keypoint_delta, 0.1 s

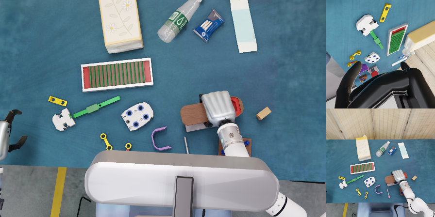R 132 1017 179, -49 87 -10, -19 1 98, 57, tips -27 94 124, -41 139 140, -43 79 92, -54 79 74, -68 84 61. L -414 933 126, 63 67 40, -7 -46 88, 65, tips 36 81 129, 53 140 138, 49 78 87, 63 78 74, 72 83 55. Camera 1117, 0 98 19, 100 0 0

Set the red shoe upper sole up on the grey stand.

R499507499496500524506500476t500500500i500500500 L500500500499497505500503494t500501500i500499500
